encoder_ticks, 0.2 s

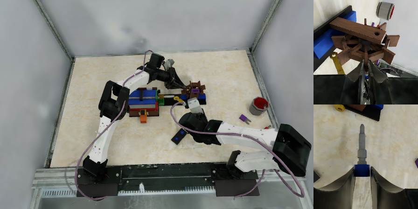R joints 58 68 33 -25 49 24, 226 -175 89, 81 -13 -57, 13 -92 38, 25. L joints -30 140 113 -17 52 -56, 416 -109 108, -1 -91 -42, 4 -42 91, 5. Camera -194 7 963, 51 2 -86, -2 -100 -4
2703,2825,2425,1764,2610,2317,25,1704,3638,3329,1857,2643,1416,5

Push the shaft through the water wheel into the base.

2678,2890,2460,1877,2682,2320,14,1704,3631,3327,1887,2666,1403,0
